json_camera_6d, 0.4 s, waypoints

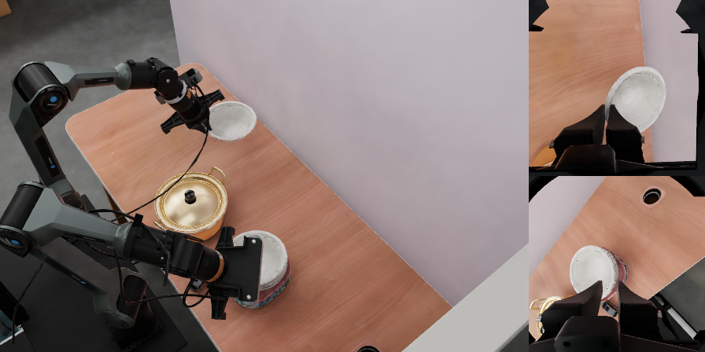R -48 199 1029, 36 33 87, -8 94 -32, 25. L -148 -124 1329, 35 44 83, 86 -51 -9, 8. Camera 1086, 0 -61 -79
{"right": {"position": [-0.048, 0.199, 1.029], "rotation": [0.928, -0.043, -0.370, -0.084, 0.944, -0.320], "gripper": 0.025}, "left": {"position": [-0.148, -0.124, 1.329], "rotation": [-0.379, -0.742, 0.553, 0.858, -0.505, -0.090], "gripper": 0.008}}

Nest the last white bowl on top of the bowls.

{"right": {"position": [-0.045, 0.213, 1.013], "rotation": [0.908, 0.021, -0.419, -0.166, 0.935, -0.313], "gripper": 0.060}, "left": {"position": [-0.146, -0.122, 1.308], "rotation": [-0.385, -0.740, 0.551, 0.856, -0.510, -0.087], "gripper": 0.006}}
